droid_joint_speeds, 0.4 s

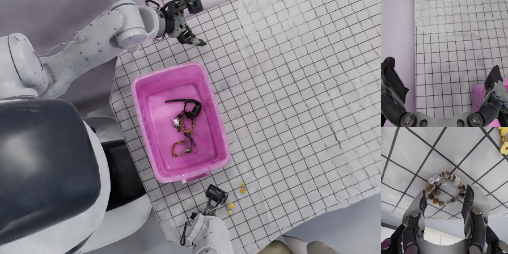R joints 19 -61 -72 -103 19 12 20, 308 -253 18, 2 2 -100, 71 -71 0, 58. L joints 89 -83 -103 -124 76 -4 -64, 458 335 245, 81 4 -59, 5 -100 0, 121. Camera 294 -64 1237, 5 11 -99, 96 -29 2

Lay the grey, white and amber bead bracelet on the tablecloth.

[-0.04, 0.01, 0.03, 0.03, -0.01, 0.01, 0.02, 0.42, 0.00, 0.00, 0.00, 0.00, 0.00, 0.00, 0.00, 0.00]
